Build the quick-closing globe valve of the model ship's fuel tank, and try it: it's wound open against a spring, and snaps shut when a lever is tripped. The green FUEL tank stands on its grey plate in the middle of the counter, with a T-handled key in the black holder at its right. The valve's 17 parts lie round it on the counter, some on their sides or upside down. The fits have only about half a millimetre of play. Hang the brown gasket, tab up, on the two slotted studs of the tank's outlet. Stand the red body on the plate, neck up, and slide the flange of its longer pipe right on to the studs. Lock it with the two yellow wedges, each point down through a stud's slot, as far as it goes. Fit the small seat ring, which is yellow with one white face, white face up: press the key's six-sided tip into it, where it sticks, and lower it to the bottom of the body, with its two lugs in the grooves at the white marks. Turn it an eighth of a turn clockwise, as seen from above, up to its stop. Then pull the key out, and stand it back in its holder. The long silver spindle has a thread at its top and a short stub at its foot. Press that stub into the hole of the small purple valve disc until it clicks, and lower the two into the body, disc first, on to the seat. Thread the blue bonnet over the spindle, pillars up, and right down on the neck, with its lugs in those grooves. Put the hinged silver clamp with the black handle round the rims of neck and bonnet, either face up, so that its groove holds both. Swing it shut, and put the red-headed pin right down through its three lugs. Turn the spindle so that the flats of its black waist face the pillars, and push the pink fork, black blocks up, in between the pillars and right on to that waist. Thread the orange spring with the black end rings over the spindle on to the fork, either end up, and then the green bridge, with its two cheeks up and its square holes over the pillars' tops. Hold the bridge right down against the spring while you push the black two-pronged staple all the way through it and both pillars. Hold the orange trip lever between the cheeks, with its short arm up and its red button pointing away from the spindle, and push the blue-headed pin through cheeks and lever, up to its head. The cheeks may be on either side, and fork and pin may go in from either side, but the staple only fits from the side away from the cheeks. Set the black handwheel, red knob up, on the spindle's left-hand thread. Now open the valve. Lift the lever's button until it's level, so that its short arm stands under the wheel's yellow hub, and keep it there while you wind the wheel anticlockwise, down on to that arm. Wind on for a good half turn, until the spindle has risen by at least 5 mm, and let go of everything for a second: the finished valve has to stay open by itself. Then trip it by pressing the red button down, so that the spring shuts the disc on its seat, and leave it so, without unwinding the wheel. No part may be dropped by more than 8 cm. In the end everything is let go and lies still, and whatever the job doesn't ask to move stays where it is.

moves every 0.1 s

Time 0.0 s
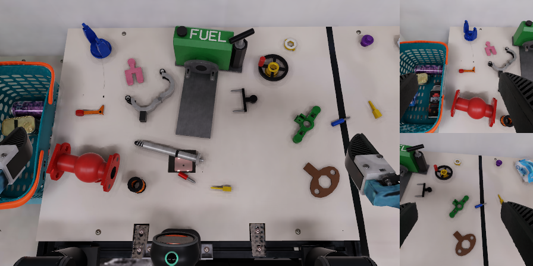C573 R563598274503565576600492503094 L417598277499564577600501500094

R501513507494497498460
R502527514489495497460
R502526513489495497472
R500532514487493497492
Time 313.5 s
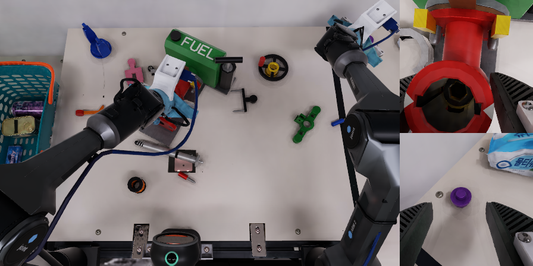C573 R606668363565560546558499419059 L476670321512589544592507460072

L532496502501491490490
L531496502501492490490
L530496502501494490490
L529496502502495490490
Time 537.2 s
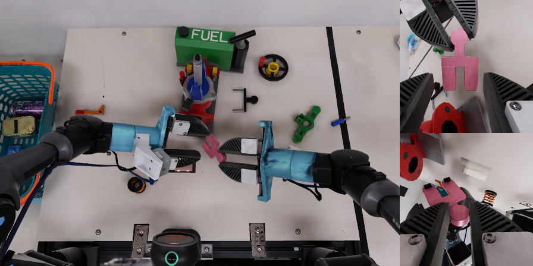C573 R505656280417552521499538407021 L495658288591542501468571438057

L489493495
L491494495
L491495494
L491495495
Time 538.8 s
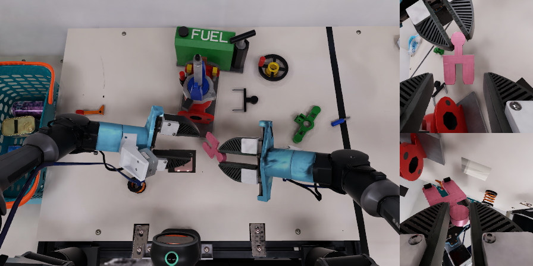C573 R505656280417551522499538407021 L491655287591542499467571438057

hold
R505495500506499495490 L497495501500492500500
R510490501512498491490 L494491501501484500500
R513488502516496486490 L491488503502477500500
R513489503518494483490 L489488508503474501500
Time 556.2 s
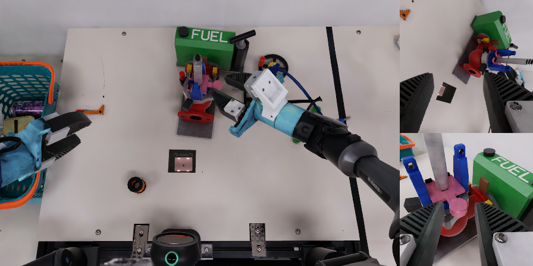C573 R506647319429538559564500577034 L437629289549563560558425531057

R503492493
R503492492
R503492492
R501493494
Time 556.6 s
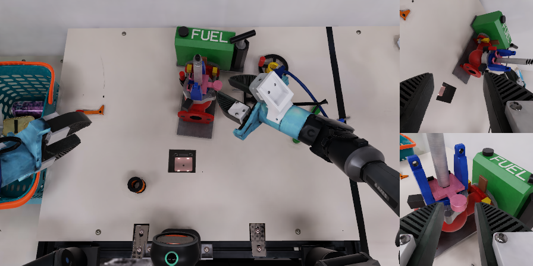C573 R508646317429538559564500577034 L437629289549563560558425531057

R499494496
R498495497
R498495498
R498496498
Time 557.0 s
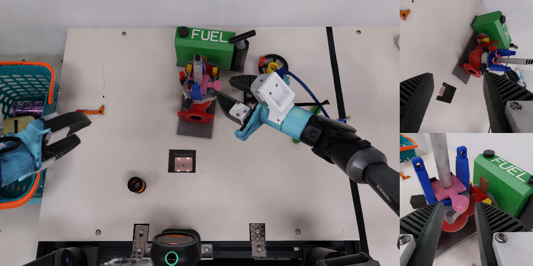C573 R508645317428537559563500578034 L437629289549563560558425531057

R499497499
hold
hold
R499495491501498499529
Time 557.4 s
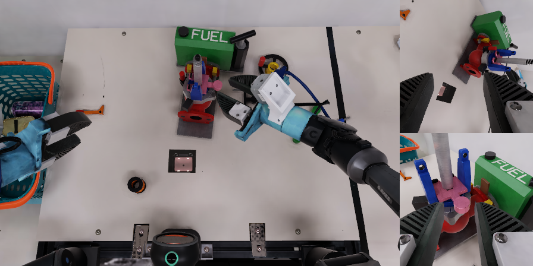C573 R507644316427536558562500578040 L437629289549563560558425531057

R499490481502496499529
R492486472504492499517
R484485467505490499500
R481486469505490498500
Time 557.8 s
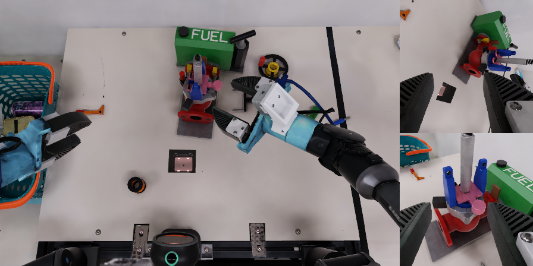C573 R505639308424534555557495582062 L437629289549563560558425531057

R478487467505489498500
R477488465506488498500
R476488463506487499500
R475490462506486499500
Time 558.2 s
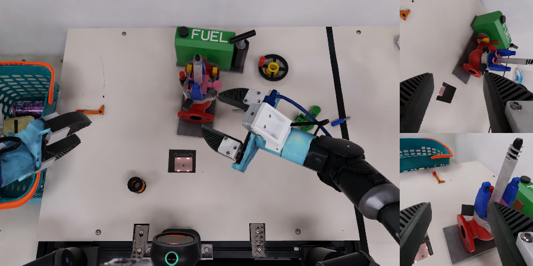C573 R498635297417532546545489588062 L437629289549563560558425531057

R475492461506485498500
R477494462506485498500
R474500464504484497500
R471505465503482496500
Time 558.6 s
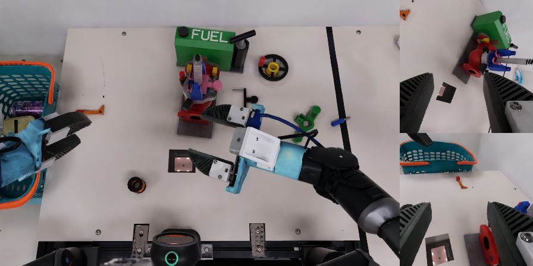C573 R491633285411531533529484594062 L437629289549563560558425531057

R475507473502485496500
R473514480500485496500
R470521486498484495500
R472521490498486495500
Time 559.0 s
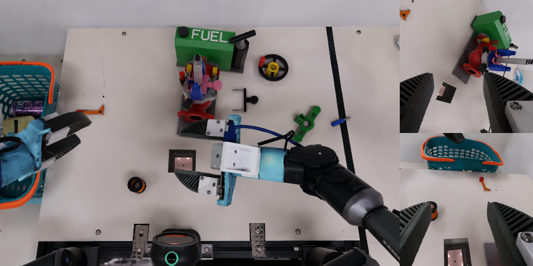C573 R484637278408535519514484598062 L437629289549563560558425531057

R473525491497487495500
R472529492496487495500
R471532493496487494500
R472534491496487494500
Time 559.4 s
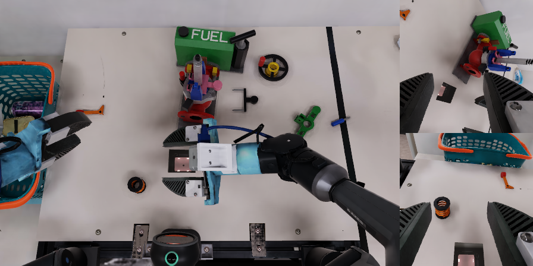C573 R474647275409542502498489599062 L437629289549563560558425531057

R475533490496487495500
R478531490496489495500
R481525491497491496500
R484521492498492497500
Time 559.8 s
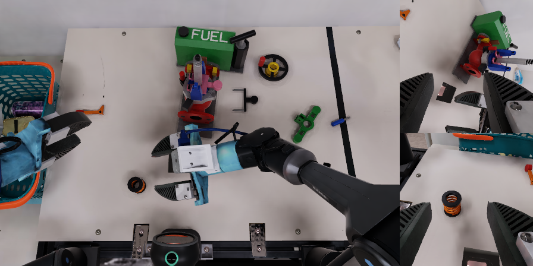C573 R469656271412546490486495599062 L437629289549563560558425531057

R487517494498494498500
R489515494499495498500
R491513495499495499500
R492511496500496499500
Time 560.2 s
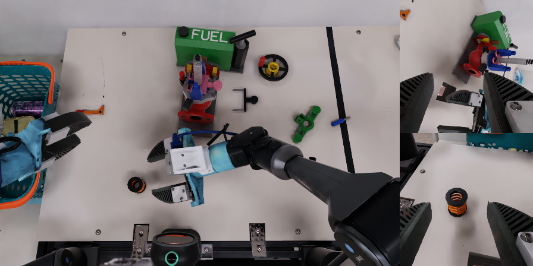C573 R466660270413548485481498598062 L437629289549563560558425531057

R492511496500496499500
R492510496500496499500
R492510496500496499500
R493509497500497499500
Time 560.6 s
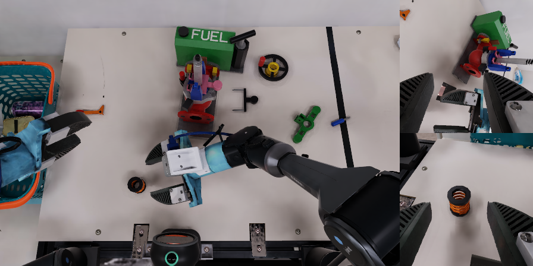C573 R465663269414549482479499598062 L437629289549563560558425531057

R494506498
R495504499
R496503499
R496503499
R496503499
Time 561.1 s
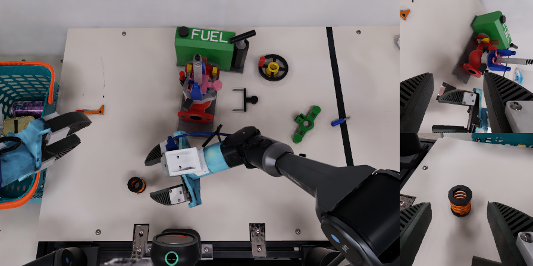C573 R465664268415549481478499598062 L437629289549563560558425531057

R496503499
R497502500
R498502501
hold
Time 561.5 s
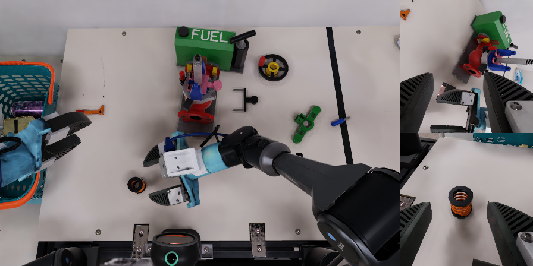C573 R464664268415549480477499597062 L437629289549563560558425531057

hold
hold
hold
R493504499
R486508497
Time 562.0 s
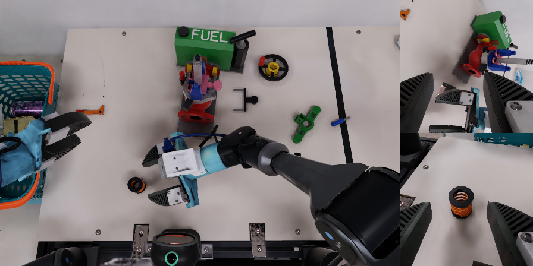C573 R463665267415549480476499597062 L437629289549563560558425531057

R482510496
R482510498
R488506500
R490505501
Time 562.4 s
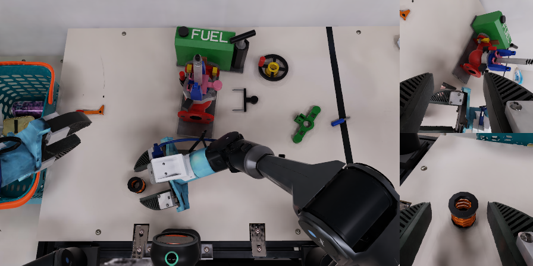C573 R458668266415549479475499597062 L437629289549563560558425531057

R491504501
R490504501
R491504501
R493503502
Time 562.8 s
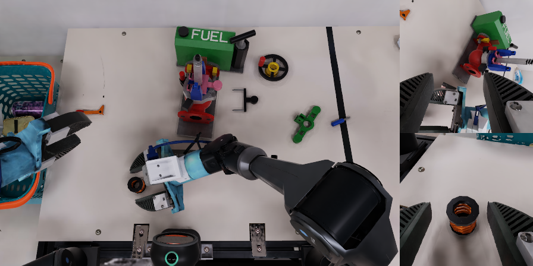C573 R455670265415549479476499597062 L437629289549563560558425531057

R493503501
R493504501
R493504501
R495502502
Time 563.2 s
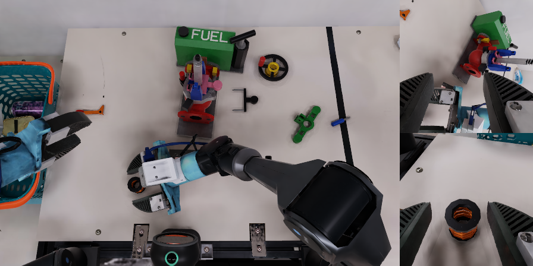C573 R453671265415549479476499597062 L437629289549563560558425531057

R497500503
R499499503
R499499502
R499500502
R500500502
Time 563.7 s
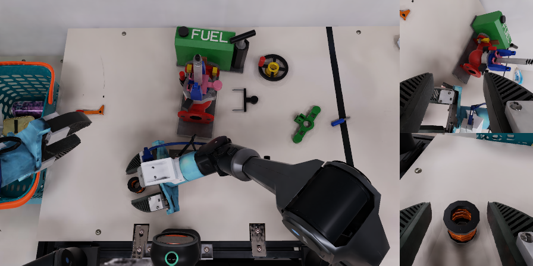C573 R452671265415549480476498597062 L437629289549563560558425531057

R500500502
hold
hold
hold
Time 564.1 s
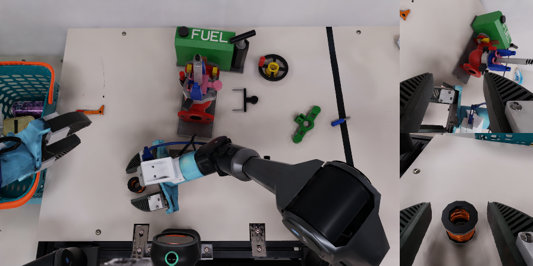C573 R452671265415549480477499597062 L437629289549563560558425531057

R500500500500499500460
R500500500500499500460
R500500500500500500460
R501500499500499500466
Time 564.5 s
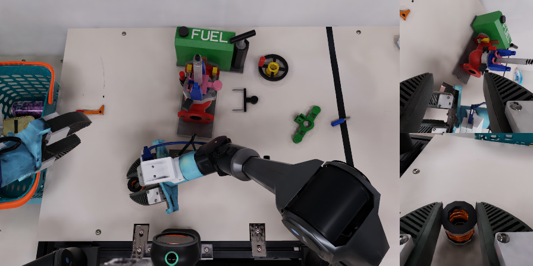C573 R452671265415549481477499597036 L437629289549563560558425531057

R501500499500499500466
R500500499500499500466
hold
hold
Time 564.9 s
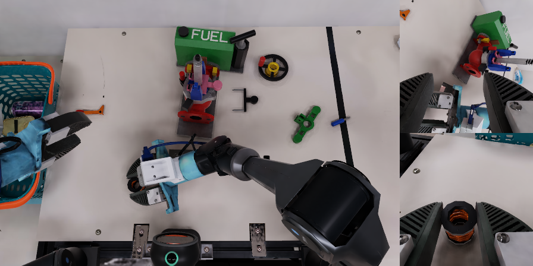C573 R452671265415549480476498597036 L437629289549563560558425531057

hold
hold
R500492499
R500485499
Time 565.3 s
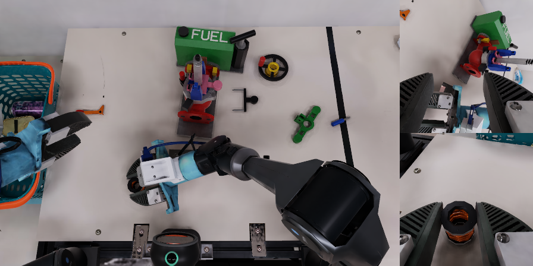C573 R452671265416550479476499597036 L437629289549563560558425531057

R500475503501502500490
R498465507504505501490
R497456517509511502490
R497451524511516502490
